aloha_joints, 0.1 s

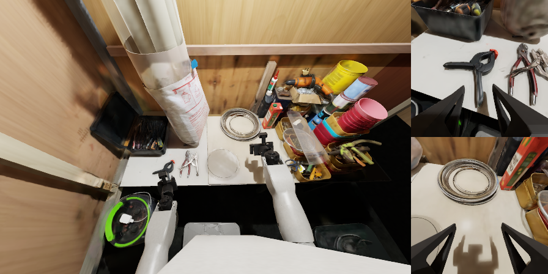R joints 6 -9 1 97 -1 -40 0, 595 -282 147, 78 -7 -63, 3 -99 14, 89. L joints -29 4 1 -100 14 15 -18, 408 297 45, 78 25 -57, 30 -95 0, 54. Torso joints -97. Base. Head 0 56. Camera 160 59 872, 56 0 -83, 0 -100 0
[-0.502, 0.070, 0.009, -1.752, 0.252, 0.260, -0.306, 0.60, 0.100, -0.156, 0.013, 1.692, -0.011, -0.705, -0.002, 0.99, -0.097, 0.000, 0.000, 0.000, 0.000, 0.973]

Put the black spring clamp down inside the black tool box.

[-0.479, 0.080, 0.009, -1.716, 0.252, 0.259, -0.294, 0.61, 0.100, -0.156, 0.013, 1.692, -0.011, -0.705, -0.002, 0.99, -0.097, 0.000, 0.000, 0.000, 0.000, 0.972]
